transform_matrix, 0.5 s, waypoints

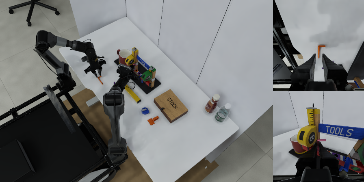R 358 58 127, 87 47 -16, 48 -88 1, 4. L 171 188 55, 0 -17 -99, 100 -2 1, 19. Camera -151 -672 1291, 31 42 -85, 81 -59 0
right matrix: 0.132 0.480 0.867 0.358 0.086 -0.877 0.472 0.058 0.988 0.013 -0.157 0.127; gripper: 0.004
left matrix: 0.022 1.000 0.002 0.171 0.985 -0.021 -0.172 0.188 -0.172 0.006 -0.985 0.055; gripper: 0.019

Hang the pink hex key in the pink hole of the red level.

right matrix: 0.132 0.480 0.867 0.358 0.088 -0.877 0.473 0.058 0.987 0.014 -0.158 0.126; gripper: 0.019
left matrix: 0.022 1.000 -0.005 0.171 0.985 -0.022 -0.170 0.188 -0.170 -0.001 -0.985 0.055
